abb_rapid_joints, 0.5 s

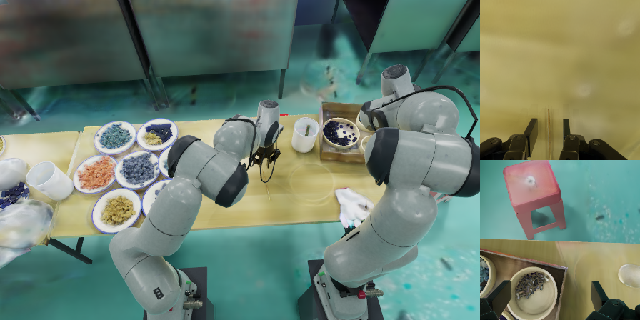R joints 12 5 -37 -126 -31 138 85, 505 -626 243, 1 -45 -89, -100 -3 1, 88. L joints -52 41 17 -97 -20 127 -31, 502 -84 41, -15 1 -99, 11 -99 -3, 31. Camera -200 35 1171, 55 -1 -84, -6 -100 -3
T_ROB_R: MoveAbsJ [11.7,4.7,-37.0,-126.0,-31.0,137.6,84.7], vmax, fine, tool0;
T_ROB_R: g_MoveTo 87.8;
T_ROB_L: MoveAbsJ [-52.0,41.1,17.3,-96.7,-20.5,126.6,-30.8], vmax, fine, tool0;
T_ROB_L: g_MoveTo 31.3;

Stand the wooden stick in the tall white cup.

T_ROB_L: MoveAbsJ [-49.6,41.2,15.0,-98.3,-24.1,125.7,-29.0], vmax, fine, tool0;
T_ROB_L: g_MoveTo 31.7;
